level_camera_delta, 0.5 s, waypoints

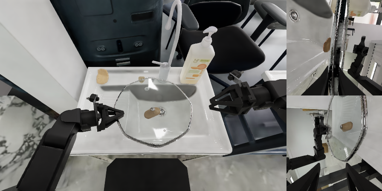R 227 370 187, -93 37 -1, 37 93 1, 45. L -87 457 188, 92 28 28, 24 -96 17, 13. Base. Camera 568, 0 86 51, 100 0 0

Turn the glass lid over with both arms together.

R493507500500500500501 L487483503501509500487
